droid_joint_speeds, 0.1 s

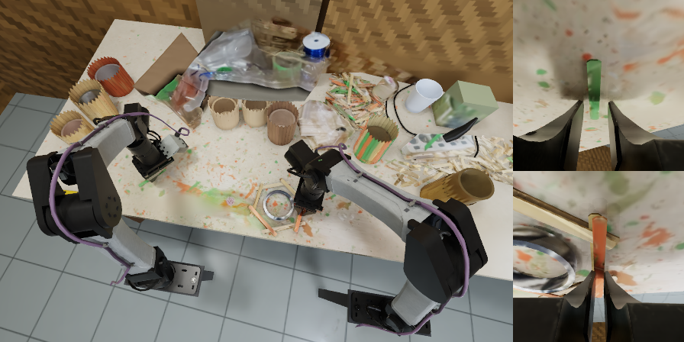R joints 43 114 81 -57 0 53, 235 -56 27, 0 0 -100, -19 -98 0, 9. L joints 18 106 68 -52 0 61, 282 433 19, 0 0 -100, -68 -73 0, 26. Camera 38 53 747, 39 6 -92, 15 -99 0

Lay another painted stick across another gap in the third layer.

[0.00, 0.01, 0.01, 0.01, 0.00, 0.00, 1.00, 0.00, -0.01, 0.01, -0.01, 0.00, 0.00, 0.70]
